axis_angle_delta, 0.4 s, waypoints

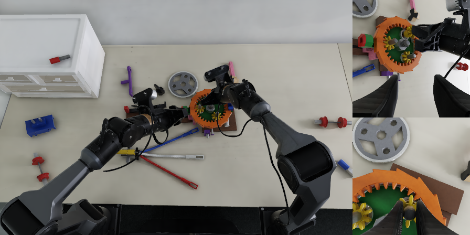R 423 -95 133, 45 21 -87, 42 -91 -1, 12. L 290 35 263, 49 -57 -66, -1 -76 65, 34. Camera -11 4 989, 37 5 -93, 2 -100 -4

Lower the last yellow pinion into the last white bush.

right position: 0.1 0.1 -1.0; rotation: -0.01 1.00 0.02 0.5; gripper: 0.0
left position: 0.0 0.0 0.0; gripper: 3.5
